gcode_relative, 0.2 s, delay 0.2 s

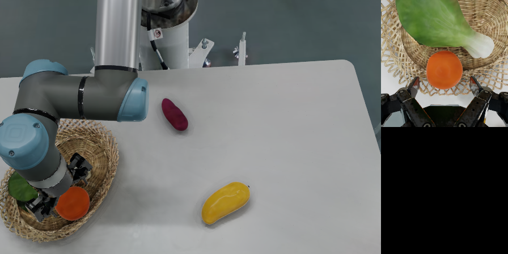R 691 107 93, 0 0 -100, -96 26 0, 88. Camera 855 461 973, -43 -18 -89, -39 92 0

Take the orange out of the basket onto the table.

G91 G1 X0.2 Y-0.2 Z-12.0
